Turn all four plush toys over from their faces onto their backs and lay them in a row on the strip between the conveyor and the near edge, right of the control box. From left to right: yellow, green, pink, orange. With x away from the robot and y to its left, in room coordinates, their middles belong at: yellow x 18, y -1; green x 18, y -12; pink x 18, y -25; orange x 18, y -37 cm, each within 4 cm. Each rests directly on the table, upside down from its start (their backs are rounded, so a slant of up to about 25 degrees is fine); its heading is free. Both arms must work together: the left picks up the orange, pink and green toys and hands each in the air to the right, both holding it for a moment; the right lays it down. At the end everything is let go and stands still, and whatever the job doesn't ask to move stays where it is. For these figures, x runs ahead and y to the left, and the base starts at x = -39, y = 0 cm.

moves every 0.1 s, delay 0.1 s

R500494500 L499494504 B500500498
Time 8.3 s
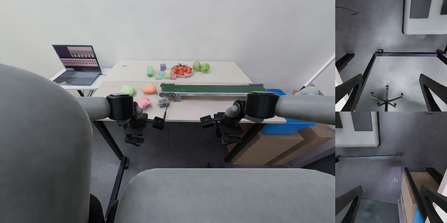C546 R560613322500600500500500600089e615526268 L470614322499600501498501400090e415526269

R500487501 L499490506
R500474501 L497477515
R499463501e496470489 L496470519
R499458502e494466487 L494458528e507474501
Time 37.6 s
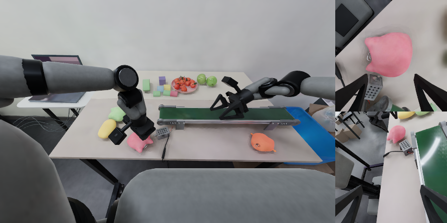C546 R549589332417550474495540592089e615522268 L471608321489599511426485565070e423517275

L487510504492506493490
L489513502493504495490
L491515501495502496490
L493517501497501498490
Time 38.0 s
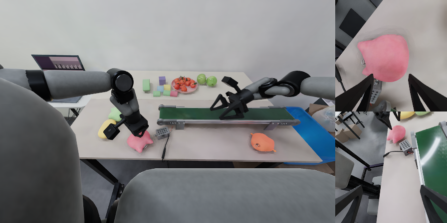C546 R549589332417550474495540592089e615522268 L467612324499600503431497572052e420523275

L493517503499500499490
L493514505499499500490e503502503
L493511506499499500490e503500504
L491506508500500500490
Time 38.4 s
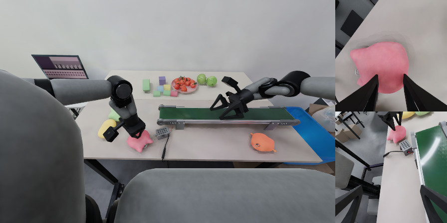C546 R549589332417550474495540592089e615522268 L465618324500600500430500572036e420526276

L489506509501500501490
L489506506501499501490
L492506503500499501490
L494504501499500501490
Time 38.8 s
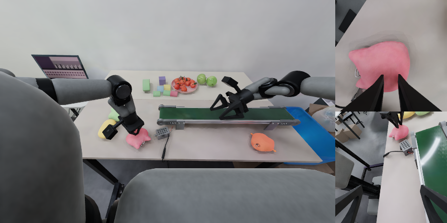C546 R549589332417550474495540592089e615522268 L463618327501600501431499572019e421526277

L494502500499500501492
L496494499500499501494
L497486498500499501495
L501482496502499503540
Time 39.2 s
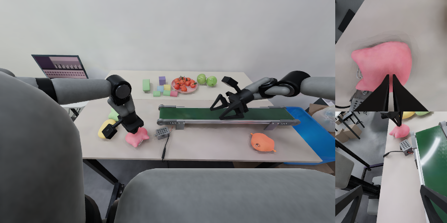C546 R549589332417550474495540592089e615522268 L462617327500600501431499572003e421526276

L505481495504500504540
L509486491506501505540
L509491488507500507540
L511494486506500507540e506483497
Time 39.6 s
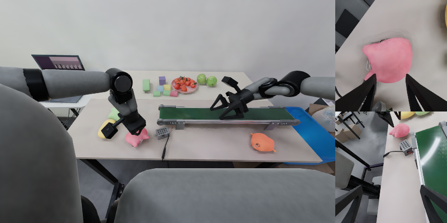C546 R549589332417550474495540592089e615522268 L465611324493599508431490572054e421521274

L513492489507500506528e507482498
L514490492508501506512
L514491492508501506500
L510494493505500504500
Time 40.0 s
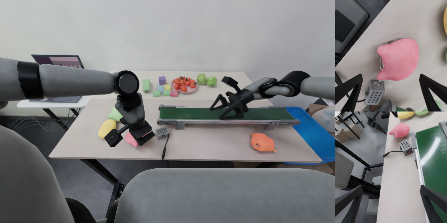C546 R549589332417550474495540592089e615522268 L469609319484597517432477570090e423515273

L507495496503501502500
L503497500
L502500498
hold
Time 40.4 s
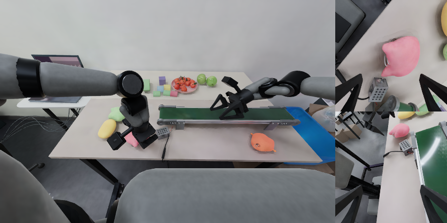C546 R549589332417550474495540592089e615522268 L472607317481596521433472569090e424513273

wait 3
R499500500 L497501504500502500500
R498500500 L494503507500505500500
R497499501499501502500 L492510509500505500500
R495498502499501502500 L492517507499504500500
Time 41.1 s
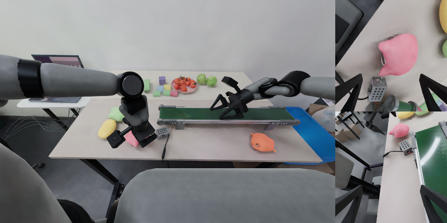C546 R549589332417549474495540592089e615522268 L471608319482596523437471572090e424514274

R493498502498501503500 L493523505
R492498502498502503500 L492525507
R491499502497502503500 L491525509
R492499502497502503500 L491523512
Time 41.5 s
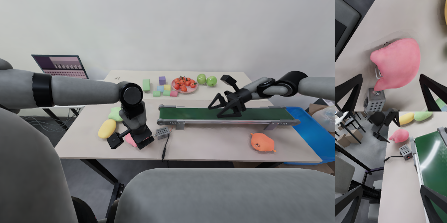C546 R546587333415545475496542591089e614523269 L468616322481596522439471574090e423520276

R490498502498502503500 L491520512
R492499503498503503500 L493517511498500498500
R492498503497502503500 L495514508494500495500
R491498502497502503500 L495512506492499493500
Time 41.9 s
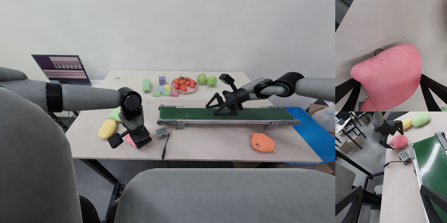C546 R543586334412541477497545589089e614524270 L464623326484597520439474575090e423525278

R491498503498502503500 L496509503492500494500
R492499503498502503500 L497507502493500495500
R491498502497502503500 L499504502496500497495
R491498502497502503500 L499502502499499499495
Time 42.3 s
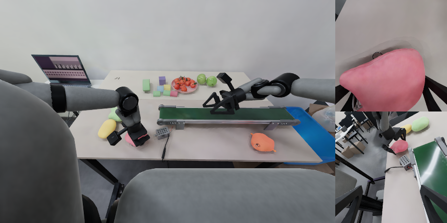C546 R540585335410537478498548588089e614525271 L463626327491599511437486577089e423527279

R491498503498502503500 L500501501500499499490
R491499502498502503500 L499501501500500500490
R491499502497502503500 L499496501500500500490
R491498502497502503500 L499491500500500500495
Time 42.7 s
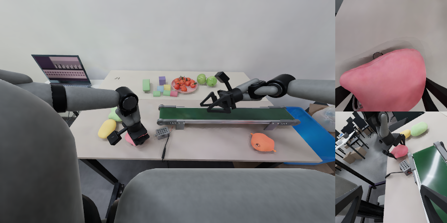C546 R537584337407532480499551586089e614526272 L463626327492599510437487577083e423527279

R490498502498502503500 L500480501500499499495
R491498502498502503500 L501470501499498499495
R491498502497501503500 L505464503496496496505
R491498502497501503500 L508464503493494493500
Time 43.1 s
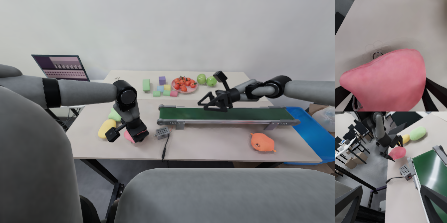C546 R534583338406528482500554584089e613527273 L464619327493599509436489576083e423523278

R491498503498502503500 L513470503490489489500
R491499502498502503500 L514477504487486486500
R491498502497502503500 L518483503485485484500
R491498502497502503500 L523485502484484483500
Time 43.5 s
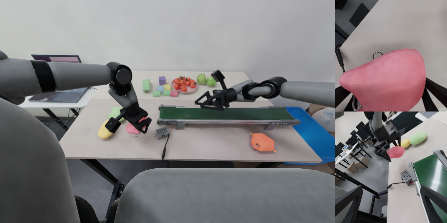C546 R531582339404523484500556583089e613529274 L470607328511599494424512564083e424520279

R491498503498502503500 L524487501482484482500
R491498502498502504500 L523487502482484482500
R491498502498502504500 L524488502482484482500
R491498502498502503500 L524488502483484481500
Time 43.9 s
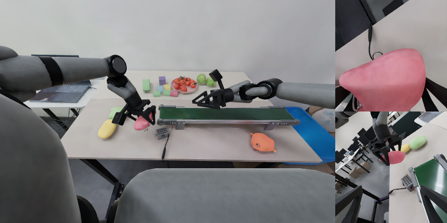C546 R528581340403519487500559581089e612530275 L479601330538590477419544539083e426523283

R489497502498502503500 L524489503483483481500
R489496501498501504500 L523489503482483482500
R489497500497501504500 L523491502482484482500
R490497501497502503500 L523492501482484482500e500519504
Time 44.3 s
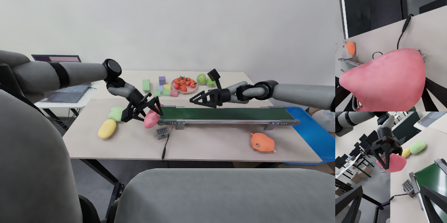C546 R525580342402514490500562579089e612531276 L489596331566569471429571506083e428526286

R491498501498501502500 L523493503483484482500e498520502
R492498500499500502500 L520495503483484483500
R494499500499501502500 L519494504483483483500
R496499500 L522492504483483482500
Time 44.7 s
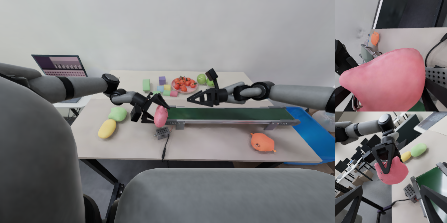C546 R522579342401511491501564577089e612532277 L499593332587542475452584473083e428532287

R497499499 L522491506483484481500e495519496
R498500499 L521492505483484482500e493522494
R498500499 L518495501485487485500
R498500498 L512497500488489488500
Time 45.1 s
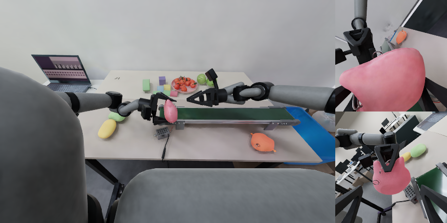C546 R522579343401511492501564577089e612533277 L508588334599513490484583446083e427539286

R498499498 L508497502492491491500
L506497501494494494500
L502499502497496497500e495508494
Le495508495
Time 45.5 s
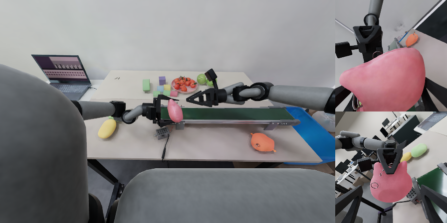C546 R521579342401511492500564577089e612533277 L512587335600502499498578437083e426541285

L498501500
L498501500
hold
hold
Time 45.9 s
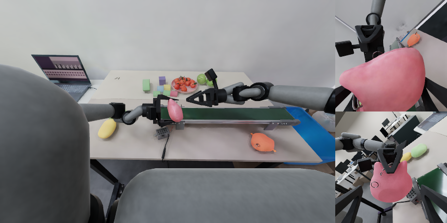C546 R521579342401510492500564577089e611533277 L512587335600501501500577437083e425543284

R495500500500499499500
R490499500501499498500
R480498499501498495500
R473497498502498493500
R468497497503497496500
